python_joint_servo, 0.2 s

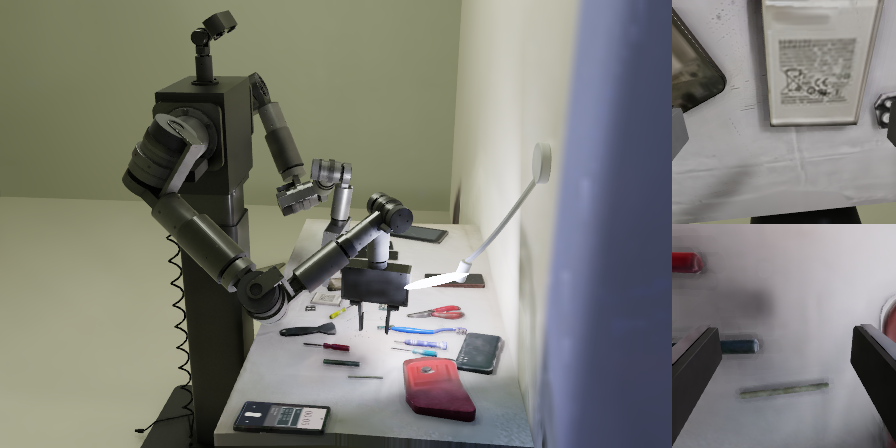R joints 148 -64 -122 -83 53 122 -52, 455 -331 90, -3 5 -100, 99 -12 -3, 52. L joints -117 -114 158 -86 -28 118 -75, 315 -5 65, -15 1 -99, -12 -99 1, 80. Camera 511 -1777 869, -9 93 -34, 100 10 0
right.servo_j([2.579, -1.116, -2.128, -1.441, 0.932, 2.122, -0.912])
right.gripper.move(0.052)
left.servo_j([-2.040, -1.984, 2.750, -1.496, -0.492, 2.064, -1.308])
left.gripper.move(0.080)

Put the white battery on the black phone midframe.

right.servo_j([2.617, -1.175, -2.203, -1.433, 0.924, 2.130, -1.008])
left.servo_j([-2.039, -1.995, 2.771, -1.468, -0.481, 2.046, -1.304])
